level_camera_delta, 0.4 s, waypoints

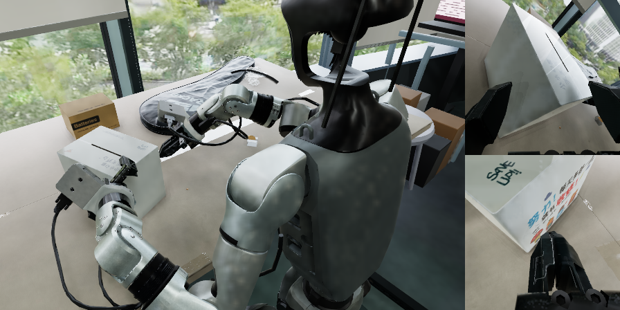R -162 441 591, -78 60 -18, -20 2 98, 0. L -231 398 460, -39 18 90, 65 -64 41, 82. Camera 537, 0 60 80, 100 0 0

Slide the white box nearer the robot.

R496494501502499501500 L499499500501500500500
